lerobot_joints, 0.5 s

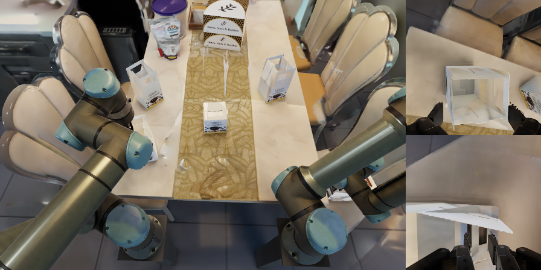R joints 25 -46 140 -186 -91 -73, 273 -569 -186, 0 -2 -100, -15 99 -2, 27. L joints 64 -129 131 -104 -80 50, 325 331 242, 26 8 -96, 93 26 27, 87. Camera -146 49 942, 53 3 -85, 3 -100 -2
{"right_j1.pos": 24.5, "right_j2.pos": -45.9, "right_j3.pos": 140.4, "right_j4.pos": -186.5, "right_j5.pos": -90.7, "right_j6.pos": -73.4, "right_grip.pos": 30, "left_j1.pos": 64.0, "left_j2.pos": -129.2, "left_j3.pos": 130.9, "left_j4.pos": -103.8, "left_j5.pos": -80.0, "left_j6.pos": 50.0, "left_grip.pos": 99}

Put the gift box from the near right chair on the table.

{"right_j1.pos": 24.5, "right_j2.pos": -39.3, "right_j3.pos": 140.3, "right_j4.pos": -194.9, "right_j5.pos": -91.1, "right_j6.pos": -72.9, "right_grip.pos": 30, "left_j1.pos": 64.0, "left_j2.pos": -129.2, "left_j3.pos": 130.9, "left_j4.pos": -103.8, "left_j5.pos": -80.0, "left_j6.pos": 50.0, "left_grip.pos": 100}
